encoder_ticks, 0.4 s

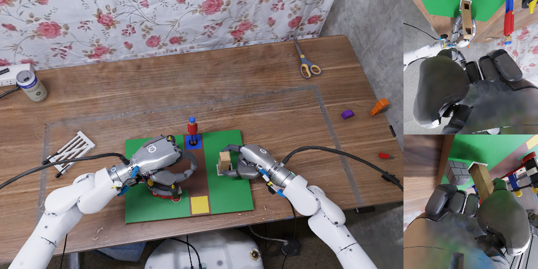R joints -70 -32 -8 -99 -26 22 5, 476 -100 72, 10 71 -70, -99 10 -5, 42, tips -71 -139 226, -67 -192 229, -24 -140 128, -9 -151 127, 10 -155 115. L joints 38 53 39 -97 23 -46 4, 421 5 208, -14 -64 -76, 77 -55 32, 0, tips -58 169 200, -59 174 202, -31 151 116, -11 156 108, 6 158 101. Camera 112 38 1037, 45 -8 -89, -17 -98 0
1247,1684,1954,922,1757,2297,2108,42,-71,-139,226,-67,-192,229,-24,-140,128,-9,-151,127,10,-155,115,2480,2650,2490,944,2311,1528,2094,0,-58,169,200,-59,174,202,-31,151,116,-11,156,108,6,158,101

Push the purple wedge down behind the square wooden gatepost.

1230,1667,1980,897,1779,2296,2124,45,-71,-139,226,-67,-192,229,-24,-140,128,-9,-151,127,10,-155,115,2480,2650,2490,944,2311,1528,2094,0,-58,168,201,-59,174,202,-31,151,116,-11,156,108,6,158,101
